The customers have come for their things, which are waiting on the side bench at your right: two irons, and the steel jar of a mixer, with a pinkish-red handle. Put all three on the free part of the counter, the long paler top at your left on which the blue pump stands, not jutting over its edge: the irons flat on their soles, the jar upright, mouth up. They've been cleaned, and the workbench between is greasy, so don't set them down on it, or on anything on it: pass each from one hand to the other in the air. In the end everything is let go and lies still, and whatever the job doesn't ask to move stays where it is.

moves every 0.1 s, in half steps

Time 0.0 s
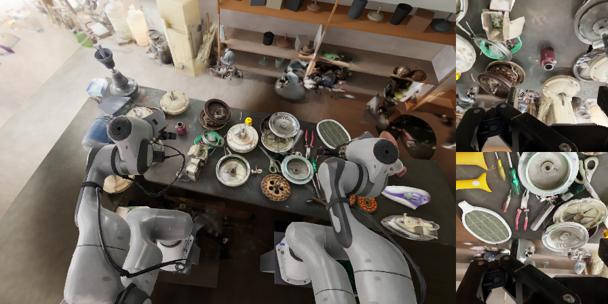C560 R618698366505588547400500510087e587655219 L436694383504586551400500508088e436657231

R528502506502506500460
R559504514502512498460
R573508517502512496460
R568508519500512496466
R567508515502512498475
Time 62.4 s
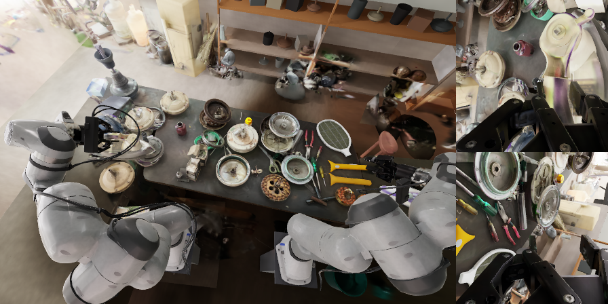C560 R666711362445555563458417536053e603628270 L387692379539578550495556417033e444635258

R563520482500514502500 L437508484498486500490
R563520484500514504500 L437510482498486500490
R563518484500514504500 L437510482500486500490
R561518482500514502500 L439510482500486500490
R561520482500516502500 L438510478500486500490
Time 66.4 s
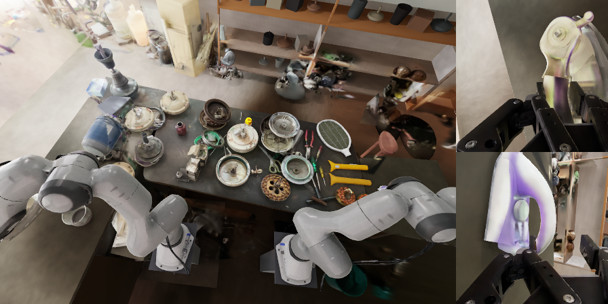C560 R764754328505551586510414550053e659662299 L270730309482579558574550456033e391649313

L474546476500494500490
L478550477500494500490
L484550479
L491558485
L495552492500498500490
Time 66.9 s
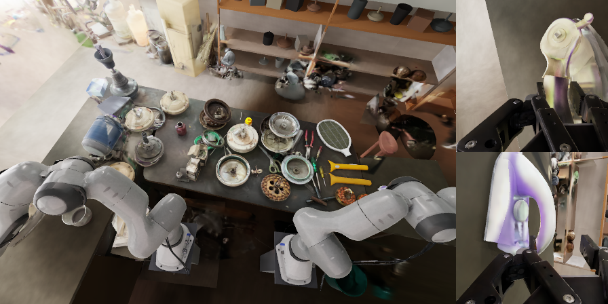C560 R764754328505551586510414550053e659662299 L265744304480579558577549459033e384656312

L499552492
L501544492
L502520494
L502516494
L502520494
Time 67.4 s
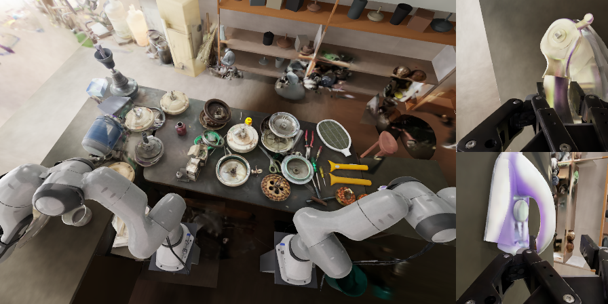C560 R764754328505551586510414550053e659662299 L265752304480579558577549459033e382659312

L501526492
L501522492
L500514494
L502512494
L502516494
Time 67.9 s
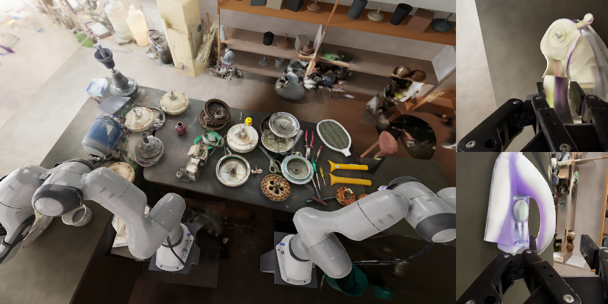C560 R764754328505551586510414550053e659662299 L265757303480579558577549459033e380661312

L502518494
L502510494
L502504494
L502500494
L502500494
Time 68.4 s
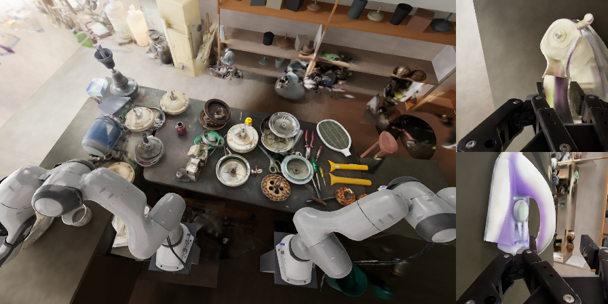C560 R764754328505551586510414550053e659662299 L265759303480579557577549459033e380662312

L502500498
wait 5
L500506498502500500490
L500512498
L500514498
L498514498504500498490
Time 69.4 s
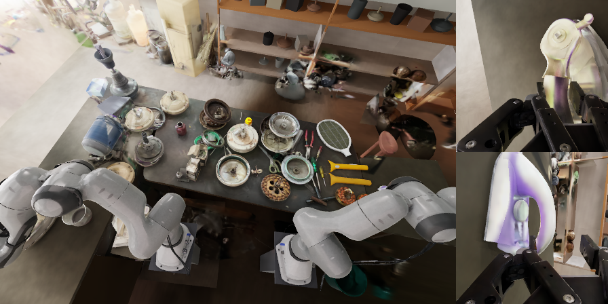C560 R764754328505551586510414550053e659662299 L265760302480579558577549459033e379662312

L494510496508500495490
L493510492508500495490
L493512490506500496490
L494512496508500497490
L496510500508500497490
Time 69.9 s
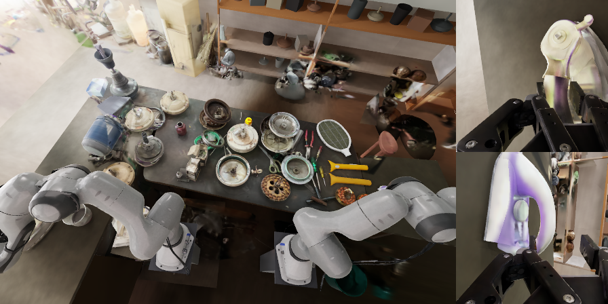C560 R764754328505551586510414550053e659662299 L265763301482576562578549463032e376665309

L496512494506500498490
L495512492506500496490
L496514496506500496490
L496516496506502496490
L498516496504502498490
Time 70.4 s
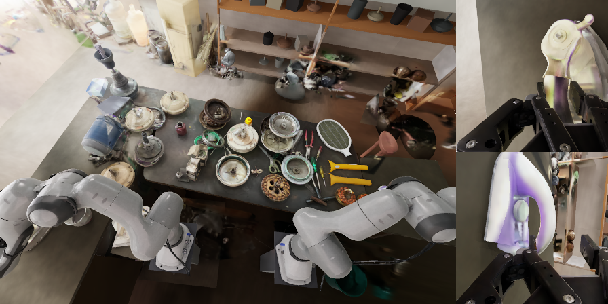C560 R764754328505551586510414550053e659662299 L264765300483573566580549465032e374668306

L498518496
L498524494502500498490
L500530494
L499532492502500498490
L499538492
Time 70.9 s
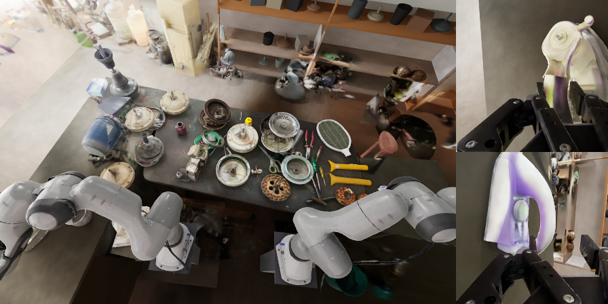C560 R764754328505551586510414550053e659662299 L263765300484571569580550467032e373670304

L499544492
L499548492
L500500500500500500490
hold
hold
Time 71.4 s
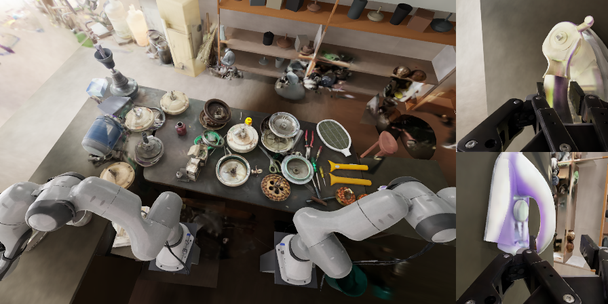C560 R764754328505551586510414550053e659662299 L263765300484570569579551467032e372670303

hold
L502504500
hold
hold
hold
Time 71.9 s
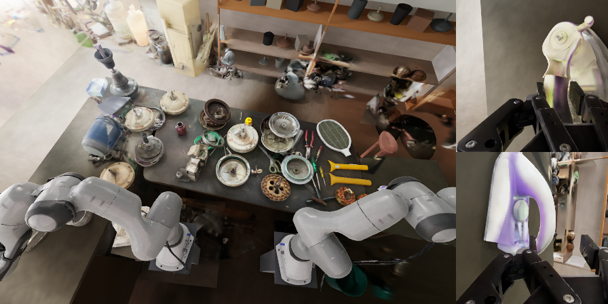C560 R764754328505551586510414550053e659663299 L263765300484570569580551467032e372670303

R506514526498498498500 L502502500500500500528
R510528551498496498500 L502500500500500500528
R514536563498494498500 L502500498500500500528
R512534553 L505498484498500498520
R509528543 L506492475498500500511
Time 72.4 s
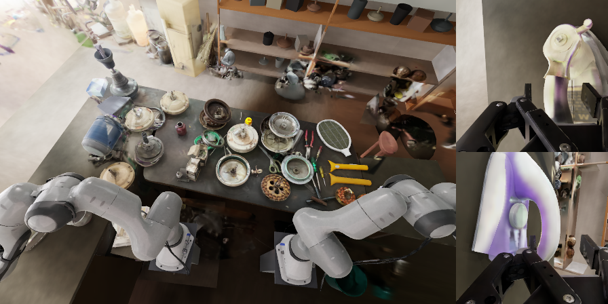C560 R765761341503551586507414551053e661667303 L263762299484570570580551467059e373669302

R505526544 L508478471
R507528546498498500500 L508474471
R507528544 L512468467
R507526542 L511456461
R504522534 L510460467
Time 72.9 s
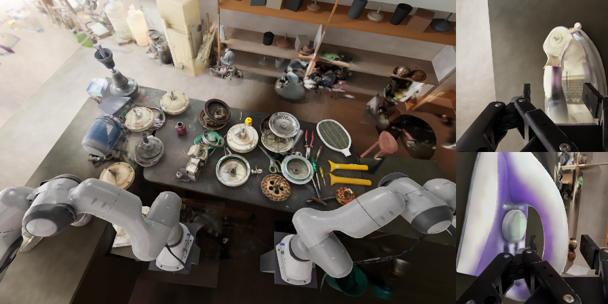C560 R766768352502552585507415552053e662671306 L266751290484570570579551467060e375664299

R504514522 L505456484
R503508512 L500452498
R503506508 L498456500
R502506506 L502484496
R504502502 L502514498
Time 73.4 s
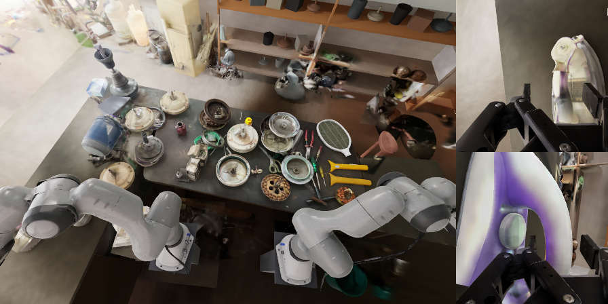C560 R766769355502552585507415552053e662672308 L266740289484570570579551467060e378660297

R502500500500500500460 L498518500
R502502500500500500460 L496508500
R500502500500500500460 L498506498
R500502500500500500460 L498508498
R500496504500500500468 L498506500
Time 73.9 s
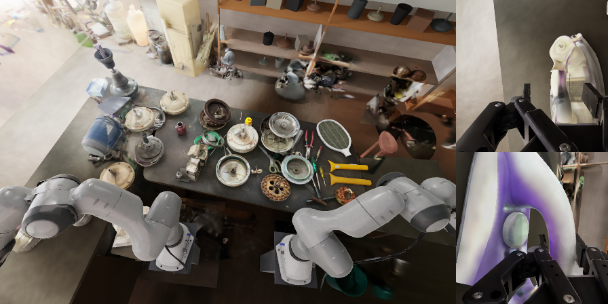C560 R766770354502552585507415552032e663673308 L266742289484570570580551467060e378660297

R500496504500500500468 L498504500
R500496502500500500468
hold
hold
hold
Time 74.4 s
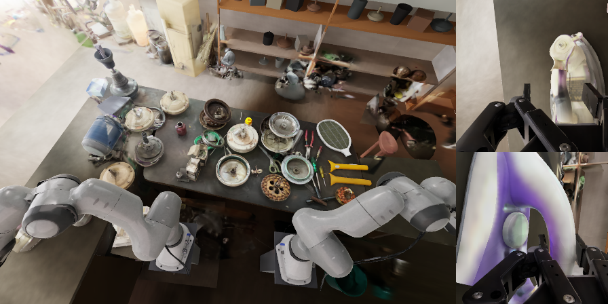C560 R766770354502552585507415552032e662672308 L266742289484570569580551467060e378661297

hold
R498480500
R496462498
R490450497
R486460495
R486474497
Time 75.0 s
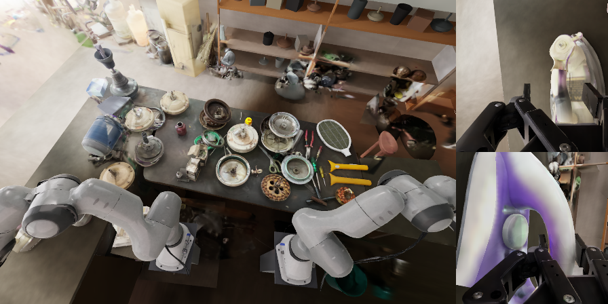C560 R765761354502552585507415552032e659667307 L266742289484570569579551467060e378661297

R490480499
R494480498
R494482498
R494486498
R492488499
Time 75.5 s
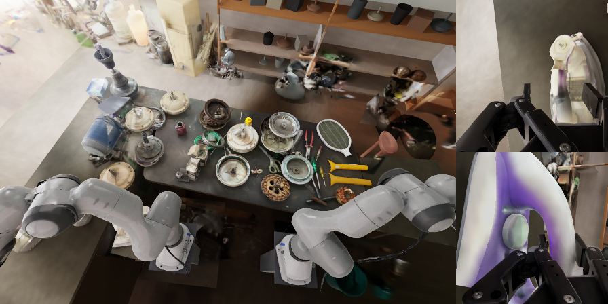C560 R763756354502552585507415552032e657663306 L266742289484570569579551467060e378661297

R494486498
R494486498
R496492500
hold
hold
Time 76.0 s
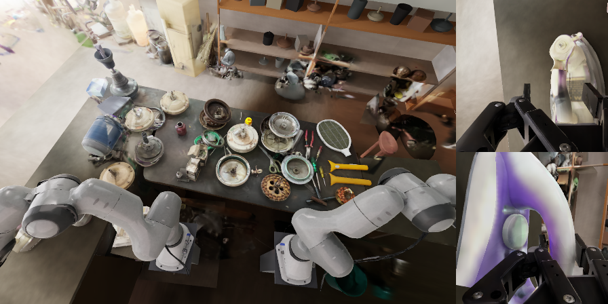C560 R763754353502552585507415552032e656662306 L266742289484570569580551467060e378661297

hold
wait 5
R490472499
R478444498500498500490
R478442498
R460462503502494502490 L511492515498504500500
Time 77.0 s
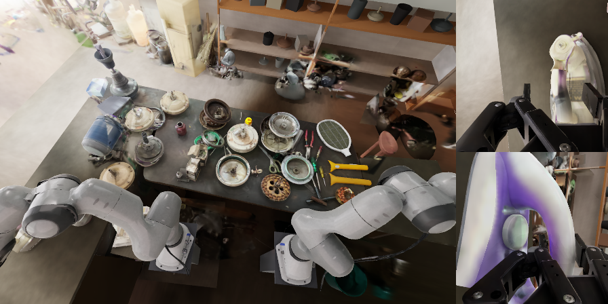C560 R759744353501552585506415552032e651655304 L266742289485570569579551466060e378660298

R444482508502490502490 L522484531494508502500
R435474511502488502490 L531480536490510503500
R439464510502490500490 L535476540488510503500
R437470510502490500490 L541476543488514503500
R433482511502490500490 L541474547486514505500
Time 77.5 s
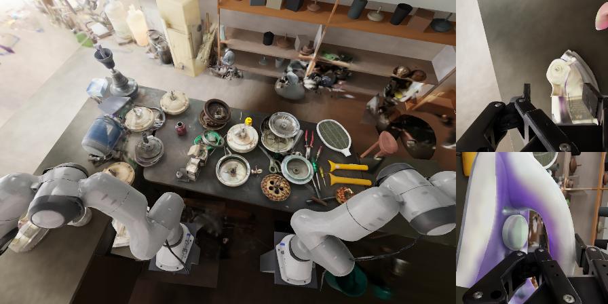C560 R745739356493551586502414551032e644647302 L273737299490575565574550455060e385653303

R433478513502488500490 L541474547486514505500
R435476511502488502490 L543474547486514505500
R435476511504490502490 L543474545488514503500
R435478513504490502490 L543474545488514503500
R433478513502488500490 L543474543490516503500
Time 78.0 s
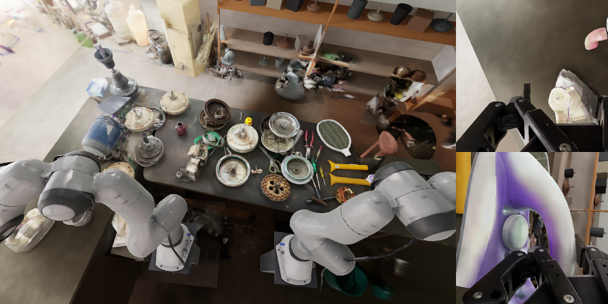C560 R725732359482548586498413548032e633639298 L284728313496582557564547438060e398642307

R435478513502488500490 L543474545490516505500
R435476513502490500490 L545474543490516503500
R433478513502490500490 L547474543492516503500
R435478513502488500490 L545472543492516503500
R435478515502488502490 L545472541492516503500
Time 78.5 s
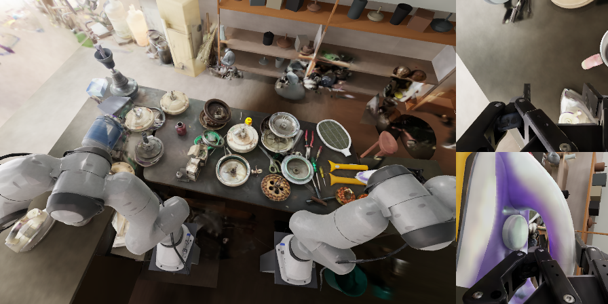C560 R708726363473547584493412546032e624634292 L295721325502585552551544426060e410636305

R435480513502488502490 L547472543492518503500
R433478513502490502490 L547472541494518502500
R435476513502490502490 L547474539494518502500
R435478513502490500490 L547474539494518502500
R435480515502488502490 L547472541494518504500
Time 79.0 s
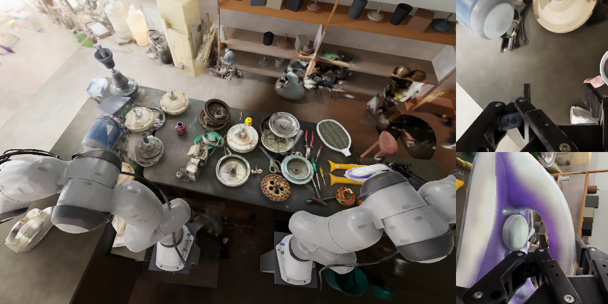C560 R693721366465545582489411544032e616630285 L306714335509588547538541417060e419631300

R435480515502490502490 L549472541494518504500
R435480513502490502490 L551474539494518504500
R435478513502490500490 L549474537492520505500
R433478515502488502490 L549474539492520505500
R435480515502488502490 L551474539494520504500
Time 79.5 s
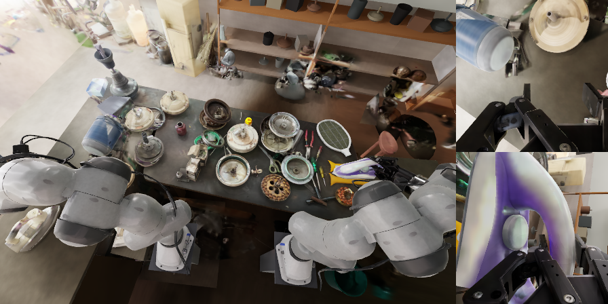C560 R675716369456543579486410541032e607628278 L319707346513590541521537410060e426629292

R435480515502488502490 L553474536496518504500
R437480512500490502490 L552474532494518504500
R435478513500490502490 L555474534494520506500
R435480515502490500490 L553474536494520506500
R435482515502490502490 L552476532494520506500
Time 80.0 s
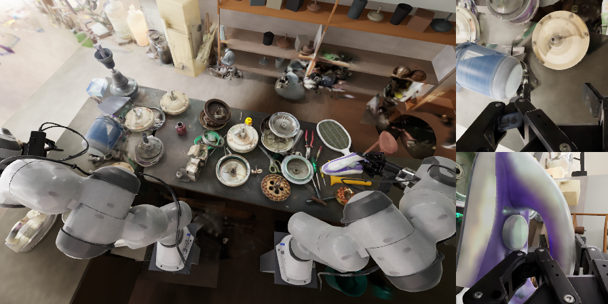C560 R656711373446541574483409538032e599628271 L334699357517593534500534406060e432629285

R435480515502490502490 L554476530494520506500
R435480515502488502490 L554474532496520506500
R435480513502490502490 L556476530496520506500
R433480513500490502490 L556476528496520506500
R435480515502490502490 L556476530496520506500
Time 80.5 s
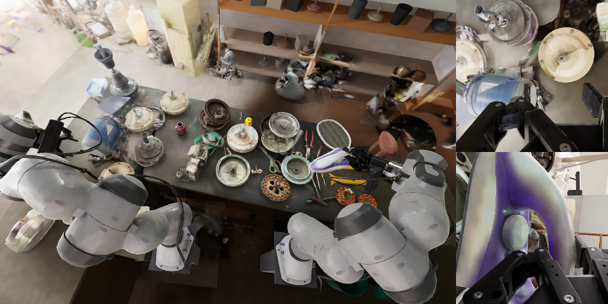C560 R638707376438539568480408535032e594629264 L348693366519594528481531407060e436629280

R435480517502488502490 L556476528496520506500
R437482516502490504490 L556478528497520508500
R435480517502490504490 L556478526497520508500
R433478517502490502490 L558478524497520508500
R433480517502490502490 L560478524497520508500
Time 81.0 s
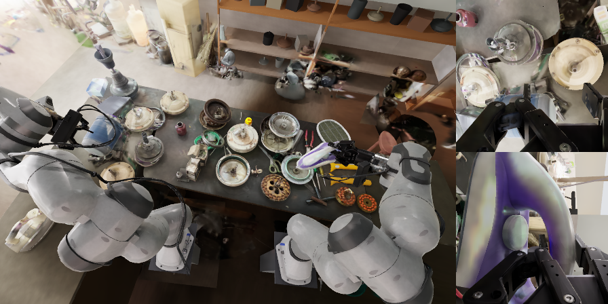C560 R620703379430537561478407531032e590630259 L363687373518596521462527412060e439629277

R435482517502490502490 L560478526499520508500
R437482516502490504490 L560480524499520508500
R435482517500490504490 L558482522499522508500
R433480517500490504490 L560480522499522508500
R433482517502490502490 L560480520499520508500
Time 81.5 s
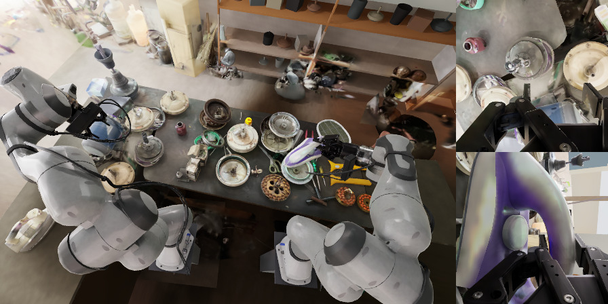C560 R602699382423535553477407528032e589631256 L380682380517597517443523421060e441630274

R435480517502490502490 L561480518499520508500
R435482517502490504490 L561482518499520510500
R435482517502490504490 L561484518501522510500
R435484519502490504490 L563484516501522508500
R433484519500490502490 L561484516501520508500
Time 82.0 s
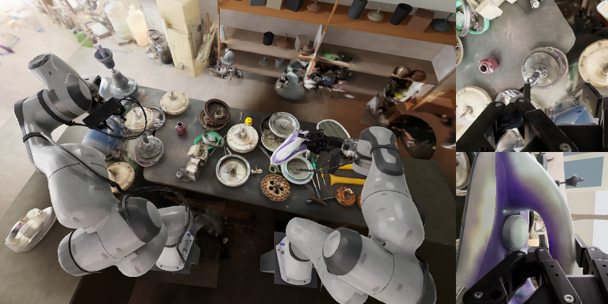C560 R585696385417533545476406524032e589631255 L396678386514598514428519434060e442630271

R433482519500490502490 L561484516501520508500
R435480519500490504490 L563484516503522510500
R435482519502490504490 L563484512503520508500
R435486521502490504490 L563484510503520508500
R433486523500490504490 L563486512503520508500
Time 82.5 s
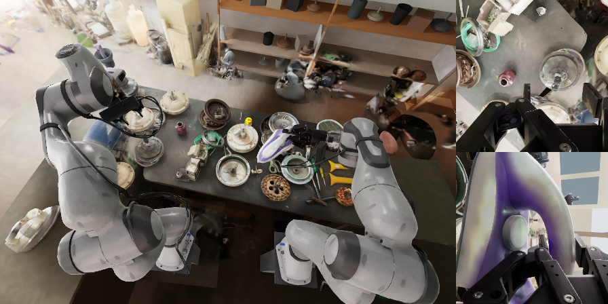C560 R567692388412531536476405521032e590631257 L413674390511599513415516450060e442631269

R435484521500490504490 L565486511503520510500
R435484523500490502490 L565488509503520510500
R433484521500490504490 L563488510503522508500
R433486521500490504490 L563490508503520508500
R433486521500490504490 L565488507505520508500
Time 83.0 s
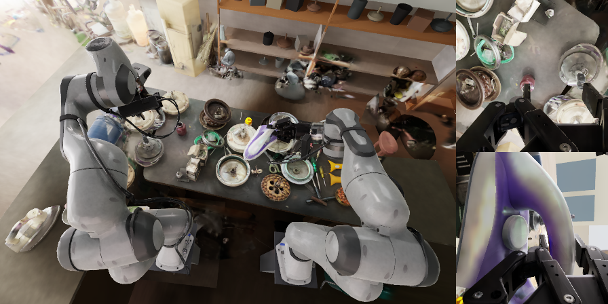C560 R549690392408529526476405519032e592629263 L431671393507599513406511468060e442631268

R433484521502488504490 L567486505505520508500
R431484521502488504490 L565488507504520506500
R433488523500490504490 L565490507504520506500
R433488521500490504490 L567490507506520506500
R431486521500490504490 L569490505507520508500
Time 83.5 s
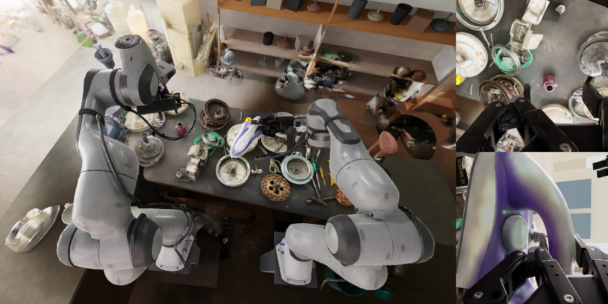C560 R532687395405527516476404516032e592628272 L449669394505599515401507487060e442631267

R431486521500490504490 L568492503506520506500
R431488523500490504490 L566492501504520506500
R431488521500488504490 L564492503504520506500
R431488523500490504490 L566492503506520506500
R431488521498490504490 L570492503506520506500
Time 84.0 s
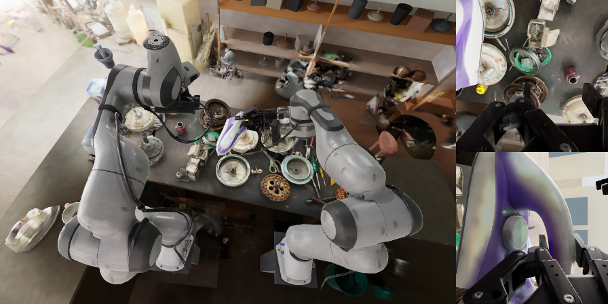C560 R516685398403525507476404513032e592627282 L465667394504598518400503504060e442631268

R431488519498490504490 L568494501506518504500
R431488521500488504490 L566494501506518504500
R437488522500490504490 L560496502506518504500
R447490518498492504490 L554496498506516504500
R459492513498494502490 L542494499504512504500
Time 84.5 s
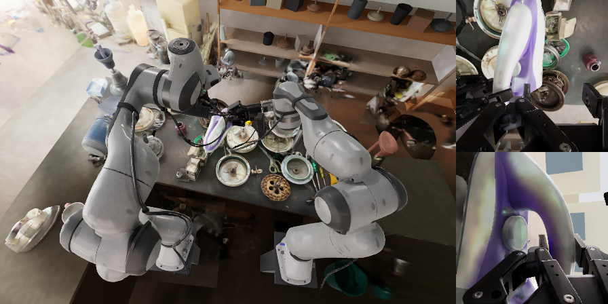C560 R498683402403522496477403512032e590629294 L482667394505597522402500522060e442631269

R477494510 L522496500502506502500
R479494512500498502490 L518496503502504502500
R479496510500496502490 L520498501504506502500
R475494510 L524496498504506502500
R481496509 L518498499502504502500
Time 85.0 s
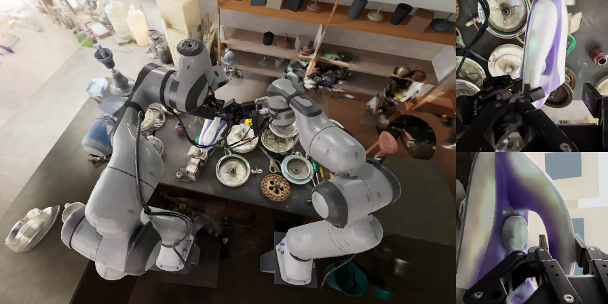C560 R493683403403522493477403511032e589630298 L487666394505597523404499527060e442631270

R484494507500498502490 L514498501502504502500
R482494505 L518496501502506502500
R482496507 L516496501
R485496509498498502490 L514498501504504502500
R488494507 L510498501
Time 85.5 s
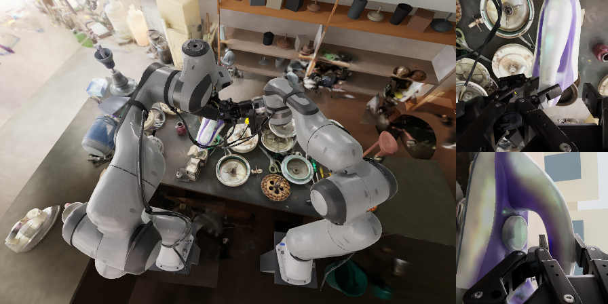C560 R490682404403521492478403511032e588630300 L491666394505597523405498530060e442630270

R492494507 L506498500
R498498504
R498496502
R498496502
R498496502
R498496502
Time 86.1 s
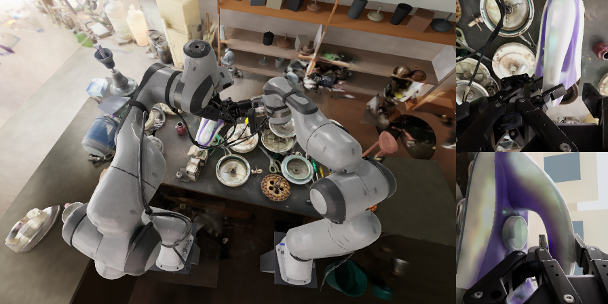C560 R489682404403521491478403511032e588630301 L492666394505597524405497531060e442631270

R498498502
hold
hold
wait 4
L497530508
L493556515
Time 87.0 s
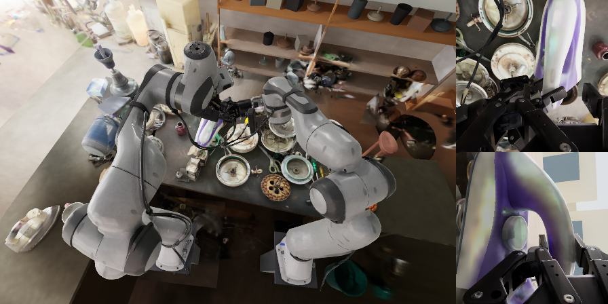C560 R489682404403521491478403511032e588631301 L491669394504597524405497530060e443631270

L493568519
L497532510
L498520506
L500524506
L501528508
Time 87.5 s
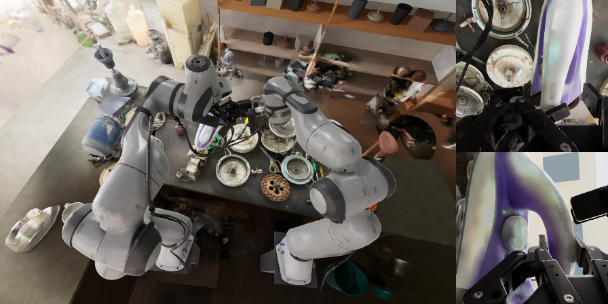C560 R489682404403521491478403511032e588631301 L490679397504597525405497530060e443631270

L503522508
L502516504
L502518504
L502516506
L502512506
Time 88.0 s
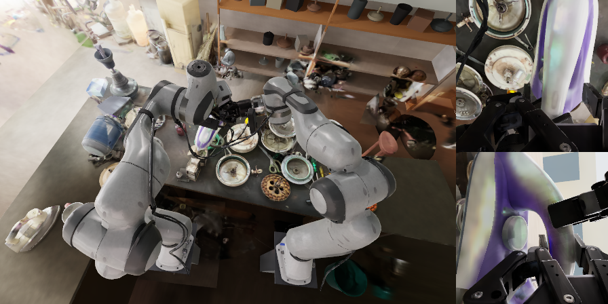C560 R489682404403521491478403511032e588631301 L490684398504597525405497530060e443631270

L502512504
L502514504
L502512504
L504508504
L504502502
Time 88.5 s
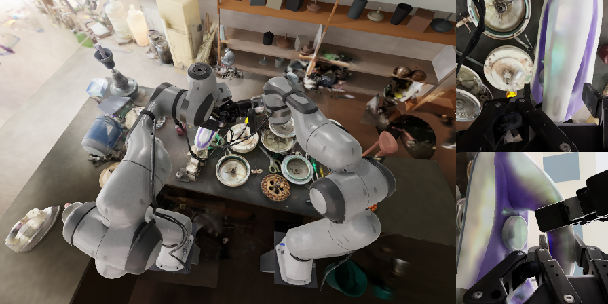C560 R489682404403521491478403511032e588631301 L490686399504597525405497530060e443630271

L502498502498502498460
L502498502498500498460
L502500500498500498460
L504500500500500500460
L502498500500500500463
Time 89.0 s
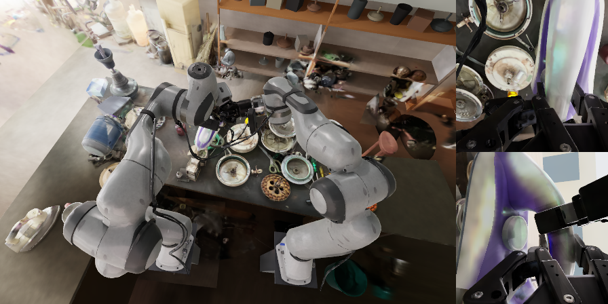C560 R489682404403521491478403511032e588631301 L491686399505597524405497531033e443630271

L500500500500500500468
L500500500500500500468
L498500500500500500468
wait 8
R502500500500500500524
R502500500500500500524
